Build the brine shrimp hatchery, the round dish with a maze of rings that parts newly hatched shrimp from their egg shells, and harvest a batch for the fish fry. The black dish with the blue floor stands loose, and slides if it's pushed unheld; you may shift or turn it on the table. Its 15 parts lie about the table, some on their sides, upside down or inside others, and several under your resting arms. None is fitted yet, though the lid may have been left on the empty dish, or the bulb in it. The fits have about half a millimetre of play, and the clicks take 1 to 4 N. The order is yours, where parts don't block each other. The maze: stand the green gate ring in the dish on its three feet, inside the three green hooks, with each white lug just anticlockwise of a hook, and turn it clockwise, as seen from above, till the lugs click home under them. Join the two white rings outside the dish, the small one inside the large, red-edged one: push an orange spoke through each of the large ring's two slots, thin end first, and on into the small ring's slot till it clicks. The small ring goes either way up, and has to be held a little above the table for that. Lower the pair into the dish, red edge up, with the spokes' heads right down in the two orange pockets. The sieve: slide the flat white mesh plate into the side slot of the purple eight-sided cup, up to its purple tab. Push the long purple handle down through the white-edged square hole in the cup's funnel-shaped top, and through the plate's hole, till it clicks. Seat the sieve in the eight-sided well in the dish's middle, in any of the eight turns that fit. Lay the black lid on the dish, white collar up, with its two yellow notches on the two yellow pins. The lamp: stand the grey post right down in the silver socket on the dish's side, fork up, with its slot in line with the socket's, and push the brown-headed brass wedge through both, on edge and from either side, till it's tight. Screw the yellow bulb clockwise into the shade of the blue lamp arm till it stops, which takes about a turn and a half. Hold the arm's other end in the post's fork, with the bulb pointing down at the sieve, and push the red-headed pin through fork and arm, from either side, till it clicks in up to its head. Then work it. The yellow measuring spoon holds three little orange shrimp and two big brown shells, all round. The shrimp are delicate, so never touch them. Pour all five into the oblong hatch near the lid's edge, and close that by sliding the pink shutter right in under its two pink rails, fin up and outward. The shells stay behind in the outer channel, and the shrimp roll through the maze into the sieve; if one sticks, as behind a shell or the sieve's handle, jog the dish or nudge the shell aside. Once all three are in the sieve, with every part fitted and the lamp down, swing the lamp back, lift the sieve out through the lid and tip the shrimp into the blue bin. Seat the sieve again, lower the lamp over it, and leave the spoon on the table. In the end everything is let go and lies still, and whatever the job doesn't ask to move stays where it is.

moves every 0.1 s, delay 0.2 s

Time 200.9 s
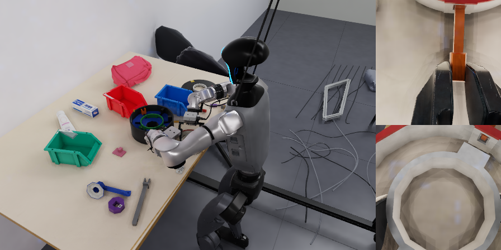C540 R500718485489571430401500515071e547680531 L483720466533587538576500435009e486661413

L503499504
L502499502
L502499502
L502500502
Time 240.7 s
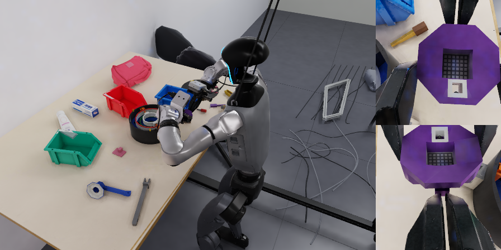C540 R500685493451562439417489555003e559659540 L496684486538558571583512446052e486658411

R507517540508514483526 L452530484492469495490
R507524547510519479507 L450530482493468496490
R510528551511521477500 L451530479493467497490
R513530553511522477500 L451529477494467497490
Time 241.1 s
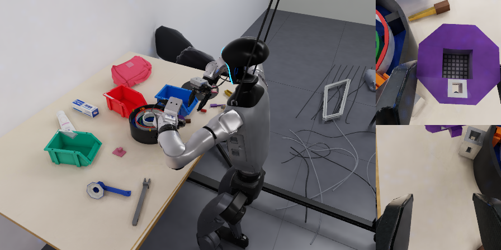C540 R503688502455571445421497562041e564655540 L486691484524561576594505467052e489659408

R515529554512523478500 L454526476494469498490
R517527554512523478500 L456525475495471498490
R521526554512523478500 L457525471495470498490
R523525555512523478500 L457526468496468498490
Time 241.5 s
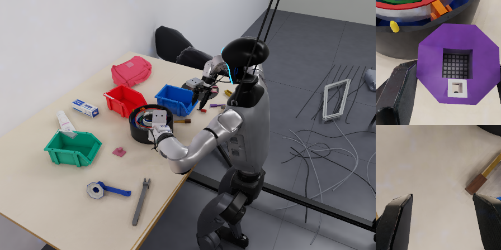C540 R508697517465586464439508579042e563654540 L471701477497565576600500503052e491660405

R527524556513523479500 L457526466496467498490
R529522557513523479500 L458525464496467499490
R533520556513523479500 L472523474496479500490
R534518555514523479500 L487522485497490500490
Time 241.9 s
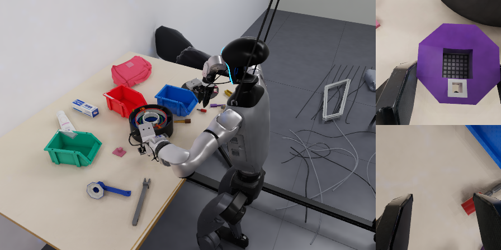C540 R515706534482597481463511592042e560654540 L457711467472568567592498540052e493663404

R531513545513520482500 L495516493498498501490
R525508536511516486500 L498514492496500501490
R516502522507510492500 L498510492496500501490
R509499514505505496500 L500508494497500500490
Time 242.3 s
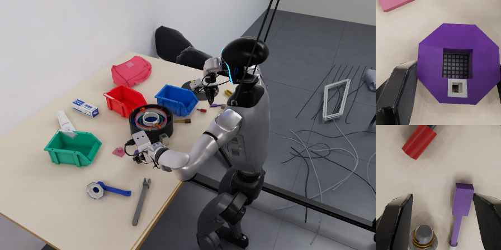C540 R524712547500600494485506599042e558655540 L452716464464568563585497552052e493667404

R504498508504502499500 L500506494
R503498507503502500500 L500505494497500500490
R502497507503502500500 L500505494497500500490
R502498506 L500504494497500500490
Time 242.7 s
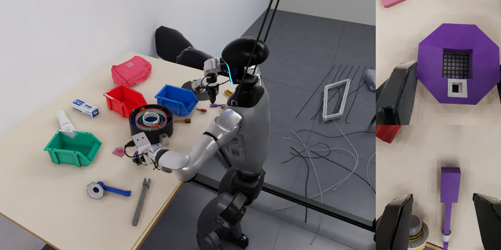C540 R527713551507600497492503600042e557655540 L452718464463568563585498552052e493668404

R503498506503501499500 L500504494497500500490
R502498504 L500503495
R501499502 L500502496
L500501497
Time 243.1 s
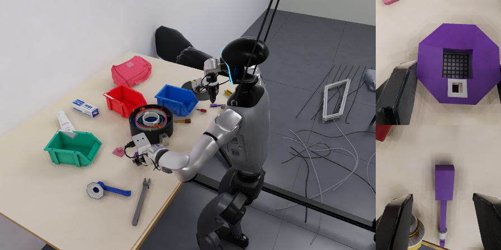C540 R528713552507600499493501600042e557655540 L452719463463569562585499552052e494668404

hold
hold
hold
hold
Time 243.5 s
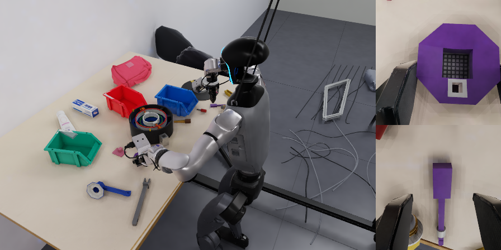C540 R528713553508600500493501600042e557655540 L452719462463570561585499552052e494668404

L500500500500500500514
L500500500500500500512
L500500500500500500510
hold
hold
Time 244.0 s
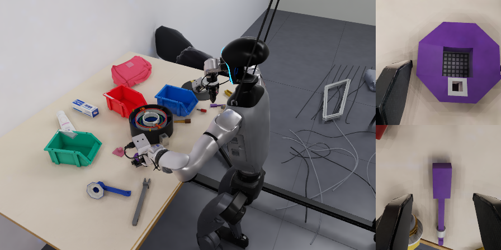C540 R528713553508600500493501600042e557655540 L452719462463570561585499552062e494668404

hold
R500507501500500500496 L501494498
R499513501 L503489496
R498517500 L504487496
R497514499 L504487499
R498510498 L503489499
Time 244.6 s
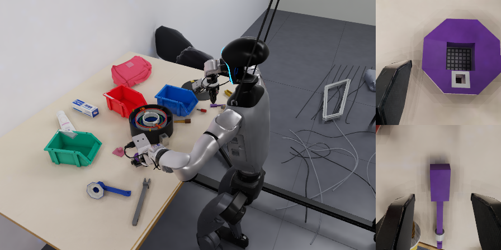C540 R528715553508600501493500600039e557656540 L452717460463571560586501552063e494666403

R499508498 L503491499
R499508497 L503492499
R499508496 L502492499
R499508496 L501494500
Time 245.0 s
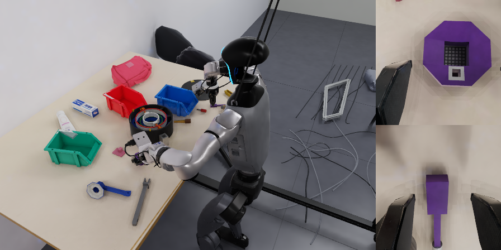C540 R528718554508600502493499600039e556658540 L453714459463570561586501552063e495663402

R499508496e498499500 L501497501
R499506496498500501462e498498500 L500498502
R500504495498500500462
R502503497498500500476
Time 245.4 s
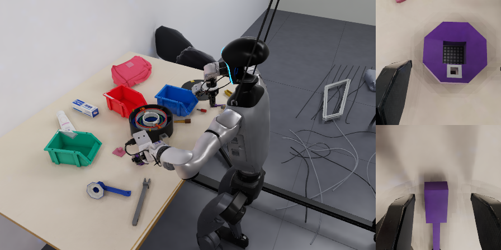C540 R528720554507600502492499600031e556659540 L454712459463570561586500551063e495661401

R501502498498500500486
R500502497498500500486
R500502498499500500486
R500502497
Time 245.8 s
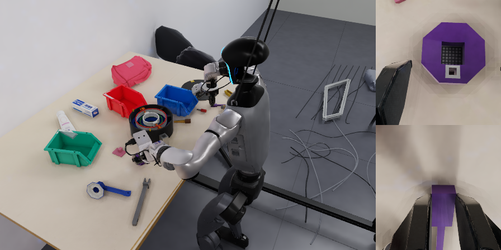C540 R528721554507600501492499600015e556658540 L454712459463570561586500552063e495661401

R500502497
R500501498
R500502498
R500501498
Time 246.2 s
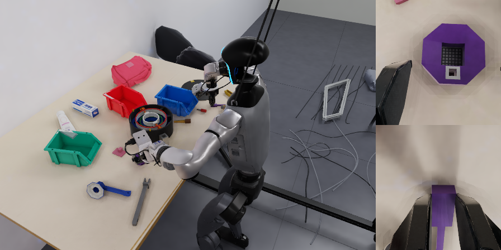C540 R528721554507600501493499600015e556658540 L454712459463570561585499552063e495661401

R500501498
R500501498
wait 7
R501490499
R501479499
R495471496498499502490 L500497495506501505500
R489469494498498504490 L500494489512502511500
R480471487495495508490 L502493481517503518500
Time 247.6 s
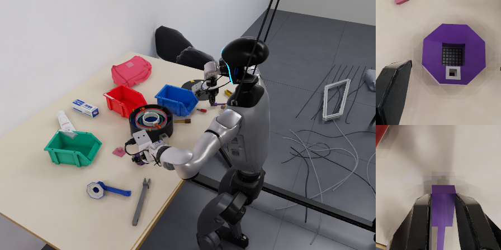C540 R527717552506600499492502600015e556656540 L454712459463569562585499552063e496661401

R475472483493493511490 L501488479519503523500
R470474478490492513490 L506483471519503527500
R466474473488492515490 L512479466518502528500
R463478467485491516490 L515479469513502524500
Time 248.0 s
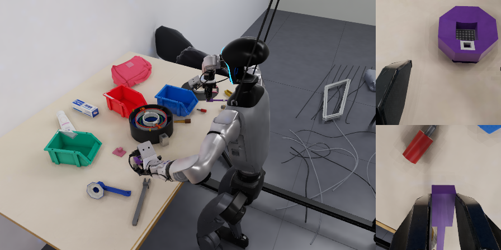C540 R521708547497600491485509598015e556652540 L455712450452550572585504553063e503661396

R461480463484491517490 L514480476509501519500
R458481457482490519490 L509488487505502511500
R457482454481491519490 L506496495502501504500
R456483451482492520490 L504501499
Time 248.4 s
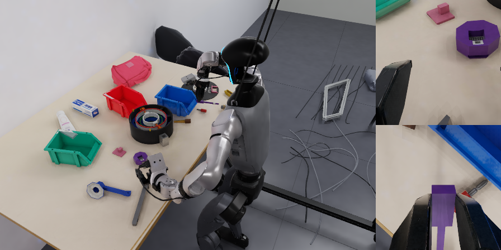C540 R508702535482594471471523593015e553652539 L458706440442524578582517555063e510663392

R456482451483493520490 L505504499
R458481450483494520490 L505504499
R459480450484494519490 L504505499
R463481452486496518490 L504504500
